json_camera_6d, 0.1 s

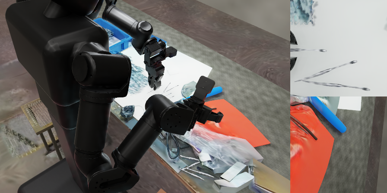R 240 48 1018, 47 -4 88, 81 42 -41, 94. L 46 -50 1337, 0 71 70, 63 55 -55, 18. Camera 924, 0 -71 -70
{"right": {"position": [0.240, 0.048, 1.018], "rotation": [0.353, -0.908, -0.223, 0.812, 0.416, -0.410], "gripper": 0.094}, "left": {"position": [0.046, -0.050, 1.337], "rotation": [0.776, -0.442, 0.449, 0.630, 0.545, -0.552], "gripper": 0.018}}

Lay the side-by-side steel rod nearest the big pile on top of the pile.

{"right": {"position": [0.240, 0.048, 1.018], "rotation": [0.353, -0.908, -0.223, 0.812, 0.416, -0.410], "gripper": 0.094}, "left": {"position": [0.045, -0.045, 1.341], "rotation": [0.778, -0.439, 0.450, 0.629, 0.548, -0.552], "gripper": 0.018}}
